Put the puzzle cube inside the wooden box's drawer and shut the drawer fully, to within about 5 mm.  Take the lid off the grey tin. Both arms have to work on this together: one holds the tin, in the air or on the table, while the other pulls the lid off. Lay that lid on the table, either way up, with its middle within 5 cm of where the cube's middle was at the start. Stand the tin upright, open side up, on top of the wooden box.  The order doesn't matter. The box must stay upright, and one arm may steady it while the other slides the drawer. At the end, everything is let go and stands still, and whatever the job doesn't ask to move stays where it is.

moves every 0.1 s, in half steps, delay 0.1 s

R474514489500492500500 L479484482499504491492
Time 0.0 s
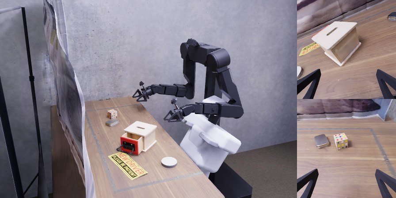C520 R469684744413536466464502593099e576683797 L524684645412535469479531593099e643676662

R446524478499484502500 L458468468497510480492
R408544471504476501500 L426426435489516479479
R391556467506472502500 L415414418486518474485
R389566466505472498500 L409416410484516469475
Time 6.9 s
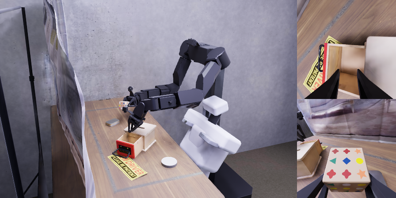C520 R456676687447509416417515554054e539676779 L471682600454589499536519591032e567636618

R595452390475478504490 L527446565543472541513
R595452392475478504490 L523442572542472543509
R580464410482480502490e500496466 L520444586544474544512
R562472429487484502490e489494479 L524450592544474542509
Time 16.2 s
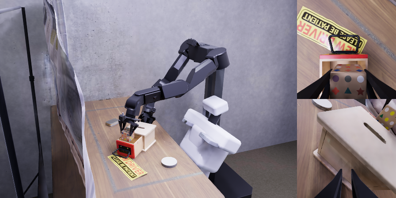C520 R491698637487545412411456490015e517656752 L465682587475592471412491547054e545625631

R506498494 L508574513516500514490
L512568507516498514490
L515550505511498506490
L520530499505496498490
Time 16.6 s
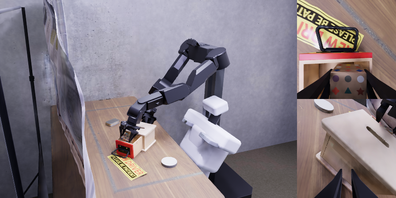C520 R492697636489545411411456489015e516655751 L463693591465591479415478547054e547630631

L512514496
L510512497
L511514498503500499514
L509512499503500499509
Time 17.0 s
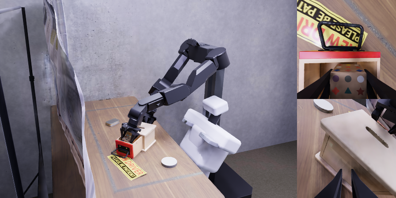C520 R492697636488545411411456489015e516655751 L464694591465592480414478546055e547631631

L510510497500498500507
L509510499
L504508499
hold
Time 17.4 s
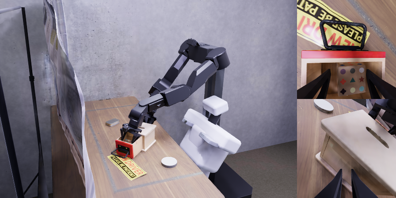C520 R492697636488545411411456489015e516655751 L465696590466592480414478546062e548632631

L501472498495500490500
L503448499489500479500
L490410492480502480500
L476386491478504485500
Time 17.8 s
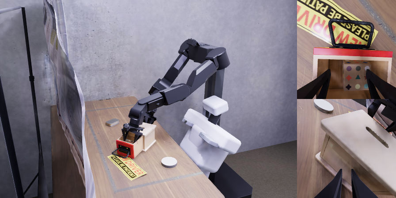C520 R492697636488545411411456489015e516655751 L469693589477595477411489544062e547630631

L461406496482518502505
L459438502486530514505
Re491490501 L470478500489546524516
Re489490500 L488512487490556526513
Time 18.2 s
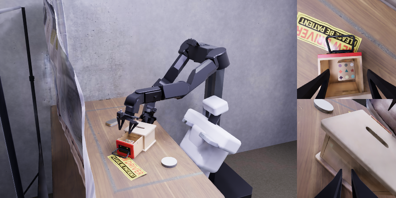C520 R492697636489544411411456490015e516655751 L461676589469591472420491559068e548627629

R499502504 L492522487492558527520
R496502505 L484512492494560530514
R497502503 L481512495495550526516
R497502503 L493534489496536516509
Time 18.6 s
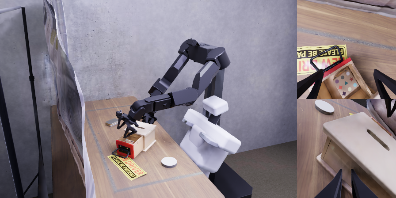C520 R493697635489545411411456489015e515654750 L457679589440579488457482588091e558633622

R497502503 L504550489501516504505
R496502505 L509552488
L502534501
L499516508500502494500
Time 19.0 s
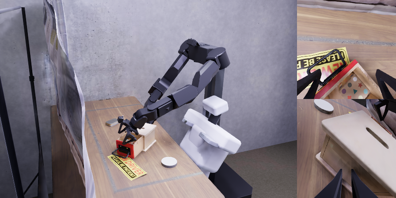C520 R492697636488545411411456489015e515654751 L458687585435575494467479592097e557629621

R503496497 L490498516
R504496495 L484490514
R503496497 L485492512
R503496497 L487492512
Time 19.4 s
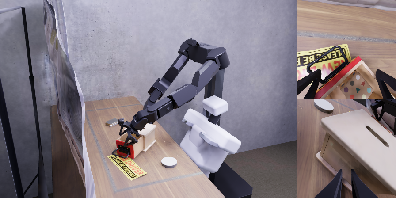C520 R492697636488545411411456489015e515654751 L459689585436576494467479592097e556628621

R503496497 L490494511e498504506
R503498497 L496498505
R503498497 L496498505
L499502504
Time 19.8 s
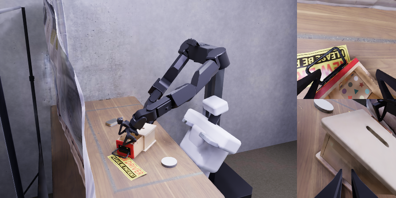C520 R492697636488545411411456489015e515654751 L458688586436577494468481593097e555627622

hold
hold
hold
hold
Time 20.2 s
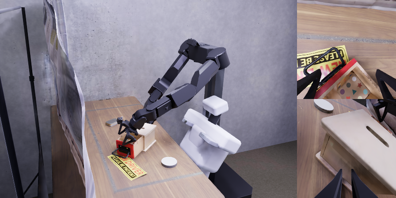C520 R492697636488545411411456489015e515654751 L457688587436576494468480593097e555627622

hold
hold
L495506507496502501500
L491510514494504500500
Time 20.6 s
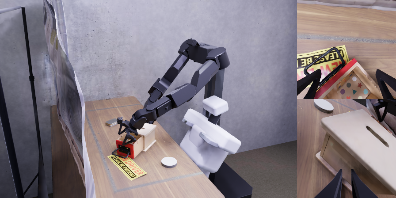C520 R492697636488545411411456489015e515654751 L457688587436576494469481593097e555628622

L496508522498506493500
L506506524503506486500
L510496514506506489500
L512496513508506490500
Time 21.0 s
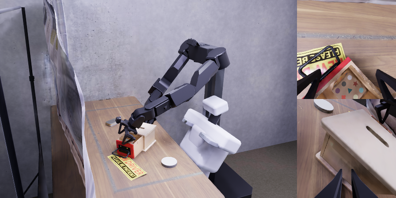C520 R492697636488545411411456489015e515654751 L457688591440580497471482594097e554628623

L517498511512504491500
L516496510513504492500
L517496511519502494500
L520494509523500496500
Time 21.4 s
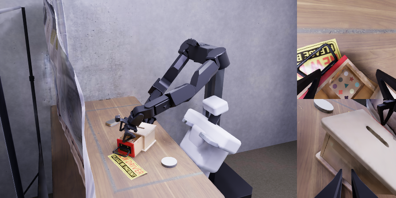C520 R492697636488545411411456489015e515654751 L458687595445583506475476594097e554628623

L524498509518508498500
L526500511513516500500
L526504511508518501500
L532508505507516498500
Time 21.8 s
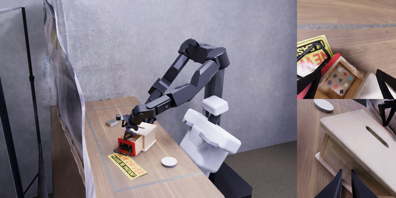C520 R492697636488545411411456489015e515654751 L460684600446581521484466593097e555628621

L536512500504516495500
L534512500500516494500
L525512496500508494500
L514506490
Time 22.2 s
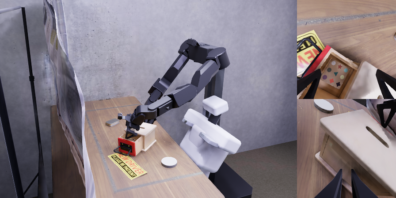C520 R492697636488545411411456489015e515654751 L464684604450582530496464593097e556628620

L512506485
L509504486
L512506485e508504495
L509504486e510506495
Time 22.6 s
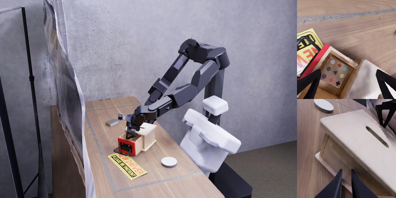C520 R492697636488545411411456489015e515654751 L465685604452582530497464593097e557628620

L503496492
L504500495
L504500495
L503502497
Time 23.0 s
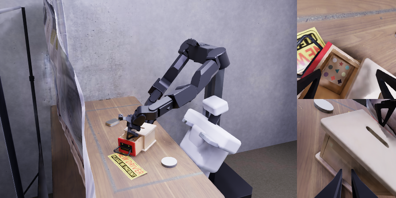C520 R492697636488545411411456489015e515654751 L466685603452582530495464593097e557628620

L502504501
L501504503
L501504503
L501504503
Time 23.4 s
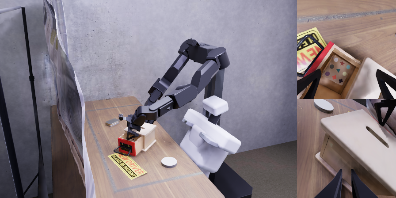C520 R492697636488545411411456489015e515654751 L466685602451582529495464593097e557628620

L501504503
L501504503
L499504502
L499504502
hold
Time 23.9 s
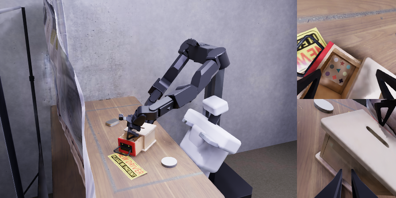C520 R492697636488545411411456489015e515654751 L466685602451582529496464593097e557629620

hold
hold
hold
hold
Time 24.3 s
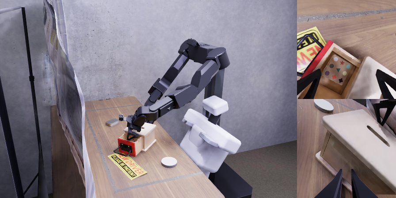C520 R492697636488545411411456489015e515654751 L466686602451582530495464593097e557629620

L498494499
L496492499
L496492501
L496496501
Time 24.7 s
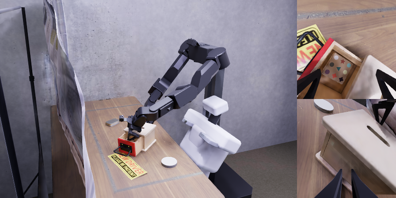C520 R492697636488545411411456489015e515654751 L467686602452583530495464593097e557629620

L496494501
hold
hold
hold
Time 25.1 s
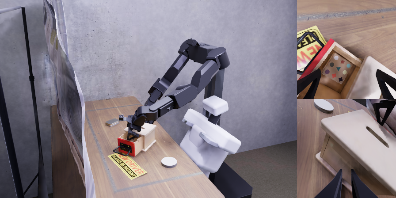C520 R492697636488545411411456489015e515654751 L466685602452583529495464593097e557629620

hold
hold
L497486497497496501500
L492470493497492503500
L474476489492486510500
